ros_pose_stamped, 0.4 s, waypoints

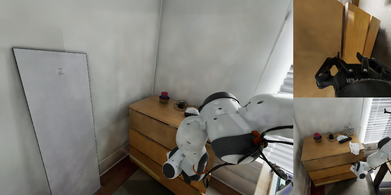R 484 -64 -250, 20 -80 -56, -16 54 -83, 71. Camera 167 599 497, 72 -60 -35, -62 -78 7
pose: {position: {x: 0.4836, y: -0.0637, z: -0.2496}, orientation: {x: -0.119, y: 0.875, z: -0.467, w: 0.053}}
gripper: {position: 0.0708}

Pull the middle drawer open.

pose: {position: {x: 0.4595, y: -0.0635, z: -0.2928}, orientation: {x: -0.109, y: 0.869, z: -0.479, w: 0.061}}
gripper: {position: 0.0882}
